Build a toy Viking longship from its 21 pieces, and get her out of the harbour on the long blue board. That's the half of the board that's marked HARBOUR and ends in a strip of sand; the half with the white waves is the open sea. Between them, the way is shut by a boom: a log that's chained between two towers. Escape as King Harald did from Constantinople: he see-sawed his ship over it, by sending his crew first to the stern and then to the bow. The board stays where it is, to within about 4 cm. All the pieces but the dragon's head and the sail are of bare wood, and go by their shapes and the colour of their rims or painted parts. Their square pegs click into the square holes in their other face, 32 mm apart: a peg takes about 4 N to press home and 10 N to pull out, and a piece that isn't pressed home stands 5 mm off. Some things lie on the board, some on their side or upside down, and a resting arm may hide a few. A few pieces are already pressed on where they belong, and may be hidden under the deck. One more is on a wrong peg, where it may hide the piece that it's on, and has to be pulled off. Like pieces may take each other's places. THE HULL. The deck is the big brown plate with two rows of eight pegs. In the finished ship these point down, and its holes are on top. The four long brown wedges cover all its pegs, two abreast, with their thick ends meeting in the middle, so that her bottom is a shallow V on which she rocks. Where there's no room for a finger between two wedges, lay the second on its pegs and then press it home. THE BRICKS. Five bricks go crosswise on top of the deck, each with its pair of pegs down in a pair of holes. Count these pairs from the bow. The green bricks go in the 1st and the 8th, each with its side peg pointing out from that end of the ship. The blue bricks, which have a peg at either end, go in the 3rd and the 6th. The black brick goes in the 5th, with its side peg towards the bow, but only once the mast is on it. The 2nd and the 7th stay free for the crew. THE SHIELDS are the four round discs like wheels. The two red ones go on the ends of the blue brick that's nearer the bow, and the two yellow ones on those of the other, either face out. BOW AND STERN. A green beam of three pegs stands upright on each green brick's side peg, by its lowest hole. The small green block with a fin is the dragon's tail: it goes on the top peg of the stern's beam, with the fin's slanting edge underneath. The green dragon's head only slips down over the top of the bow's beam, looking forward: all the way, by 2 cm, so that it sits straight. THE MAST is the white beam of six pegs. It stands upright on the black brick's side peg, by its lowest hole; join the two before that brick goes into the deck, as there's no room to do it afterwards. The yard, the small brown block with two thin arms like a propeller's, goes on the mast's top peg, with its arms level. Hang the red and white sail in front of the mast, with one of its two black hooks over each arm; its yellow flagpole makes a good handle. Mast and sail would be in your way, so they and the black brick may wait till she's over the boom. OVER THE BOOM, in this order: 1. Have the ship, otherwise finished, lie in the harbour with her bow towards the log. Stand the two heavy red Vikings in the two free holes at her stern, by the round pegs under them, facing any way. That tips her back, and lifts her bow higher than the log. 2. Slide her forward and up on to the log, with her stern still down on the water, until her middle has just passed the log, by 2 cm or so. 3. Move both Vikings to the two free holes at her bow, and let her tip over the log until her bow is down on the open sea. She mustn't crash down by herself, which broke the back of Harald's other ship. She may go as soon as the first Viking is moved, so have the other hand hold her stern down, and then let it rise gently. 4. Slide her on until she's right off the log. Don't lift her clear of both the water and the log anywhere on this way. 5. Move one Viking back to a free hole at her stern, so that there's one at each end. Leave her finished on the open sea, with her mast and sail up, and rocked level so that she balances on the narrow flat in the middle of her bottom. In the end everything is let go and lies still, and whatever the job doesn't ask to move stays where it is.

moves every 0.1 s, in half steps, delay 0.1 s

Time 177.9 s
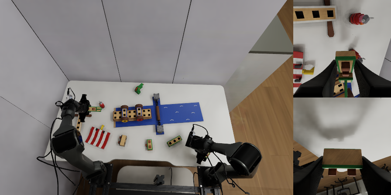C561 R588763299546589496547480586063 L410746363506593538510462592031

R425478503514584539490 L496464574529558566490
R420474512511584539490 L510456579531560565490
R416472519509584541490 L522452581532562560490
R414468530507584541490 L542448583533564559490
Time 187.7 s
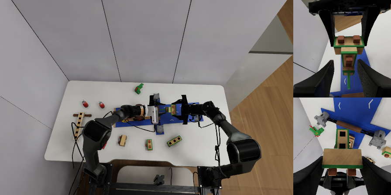C561 R541732353434568531503544410063 L526729354590535526507547412042

L410370556526460491500
L406364558526452489500
L398364554525450487500
L389366540523448486500
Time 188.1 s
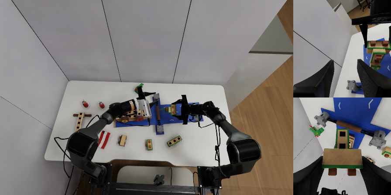C561 R541732353434568531503544410063 L512706362584523549528559424042

L383368529522450487500
L376370513520450486500
L374374500519450485500
L370382483519452482500
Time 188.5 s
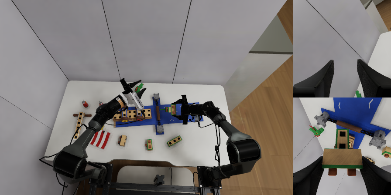C561 R541732353434568531503544410063 L494682366568508573552565444042

L368388474517452481500
L389412471512460484500
L408434471508468485500
L445468483502480491500
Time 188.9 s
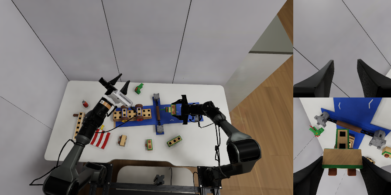C561 R541732353434568531503544410063 L475663362548493587570563466042

L471492496500490497500
L487504502
L493508505
L495506503
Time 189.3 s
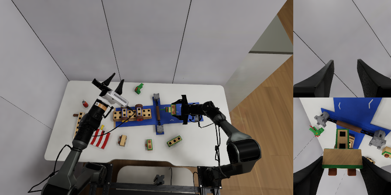C561 R541732353434568531503544410063 L470659360543490590574561471042

L495506503
L495506503
L497504503
hold
hold
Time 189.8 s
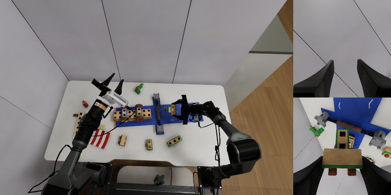C561 R541732353434568531503544410063 L470660360543491590574561472042

hold
R514506502506498490490
R531512504516496479490
R560520508530490460490
R581528508539486444490
R594528509544480435490
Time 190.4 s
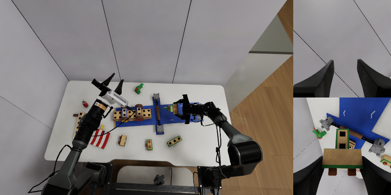C561 R545732354441572537511553416063 L470660360543491590574561472042

R600522511547478429490
R597508514550474429490
R592498517550474429490
R585486516551470430490
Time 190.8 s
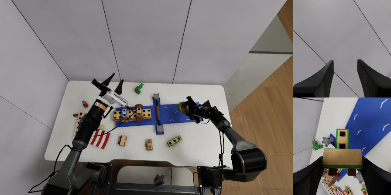C561 R561734357463577552542564436063 L470660360543491590574561472042

R578476518551470430490
R566466516551468430490
R558458517551466430490
R543450512551464430490
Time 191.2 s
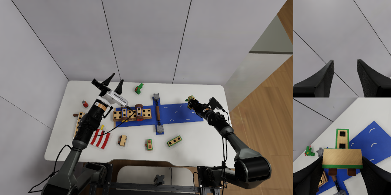C561 R572729360480570568574557463063 L470660360543491590574561472042

R533446511550462432490
R519442503551462433490
R508440500551460433490
R494438492553458435490
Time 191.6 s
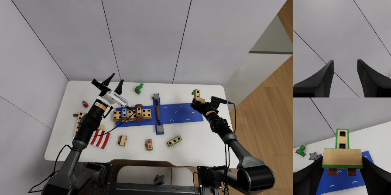C561 R578720362487555582594532493063 L470660360543491590574561472042

R484438488552456436490
R468440479552454436490
R456444471550452438490
R444450461550450438490
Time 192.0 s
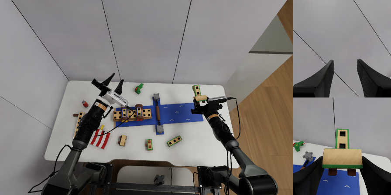C561 R575709360482536592598496521063 L470660360543491590574561472042

R438456453549450439490
R426466445549448442490 L518512500505508510512
R417472440548446443490 L537522504510516522512
R407482436545440446490 L569550500516536539506
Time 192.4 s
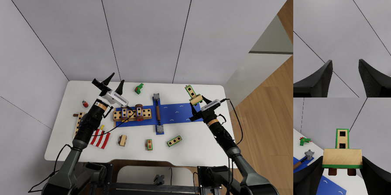C561 R566701353465519592581457539063 L471661361544491589572563471050

R400488432544438448490 L595576493519550551500
R387498437540432452490 L606606471516566557500
R379504443536430457490 L605622454513572557500
R358514470526426464490 L592634430506578551500
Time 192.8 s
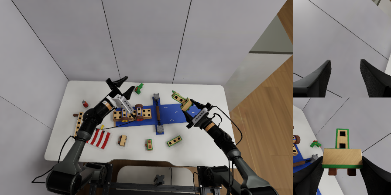C561 R550698344440511579549427547063 L484673360568499573542582461053

R345520496519424469490 L580642413500580545500
R364524505511436478490 L567630413495574536500
R388528502506448484490 L560614417493564526500
R432524495502468491490 L559576448495542514500
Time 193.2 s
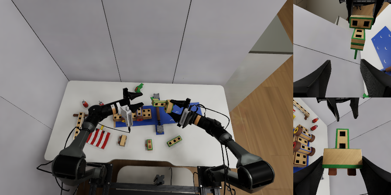C561 R527700344417516553516415551063 L497695349590519539502587451053

R464516492500482497490 L564546476498522506500
R485510492499492499490 L546520490500510503500
R491506492497494500490 L523502499
R491506492497494500490 L509492502
